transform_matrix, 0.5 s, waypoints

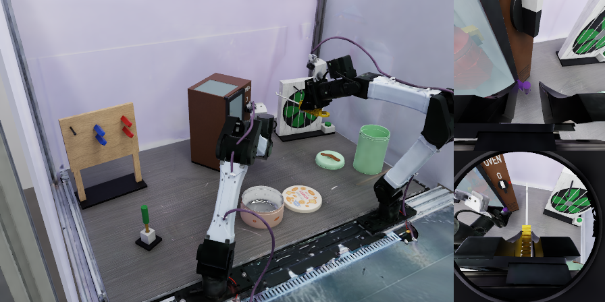R 361 -229 266, 88 18 -45, 20 -98 0, 19. L 477 -89 120, 93 -32 -19, -32 -95 3, 45. Camera -624 606 853, 75 -40 -52, -47 -88 0
right matrix: 0.439 0.201 0.876 0.361 0.092 -0.980 0.179 -0.229 0.894 0.002 -0.448 0.266; gripper: 0.019
left matrix: 0.187 -0.317 0.930 0.477 -0.031 -0.948 -0.317 -0.089 0.982 0.031 -0.187 0.120; gripper: 0.045

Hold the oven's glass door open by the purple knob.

right matrix: 0.438 0.201 0.876 0.361 0.092 -0.980 0.179 -0.229 0.894 0.002 -0.448 0.266; gripper: 0.000
left matrix: 0.197 -0.308 0.931 0.479 -0.055 -0.951 -0.303 -0.087 0.979 0.009 -0.205 0.111; gripper: 0.046
